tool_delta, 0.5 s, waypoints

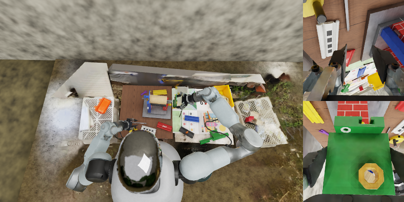R 177 1147 386, -69 72 5, -9 -2 -100, 82. L -120 1225 239, 56 78 28, 8 -39 92, 34. Camera 1337, 0 94 33, 100 0 0

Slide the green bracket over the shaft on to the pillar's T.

R490494499501499499486 L500500500500499501501
